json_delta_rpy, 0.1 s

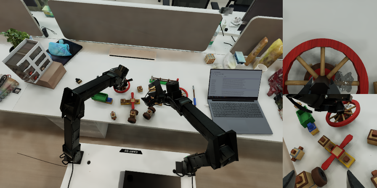R 330 -48 162, 33 79 -52, 75 -55 -36, 61. L 464 126 68, 49 4 -87, 30 -94 13, 20. Camera -101 -41 888, 52 3 -85, 9 -100 2

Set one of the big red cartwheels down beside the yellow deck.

{"right": {"grip": 0.69}, "left": {"position": {"x": 0.6, "y": 0.6, "z": -6.8}, "rotation": {"roll": 0.9, "pitch": 0.3, "yaw": -0.4}, "grip": 0.00}}
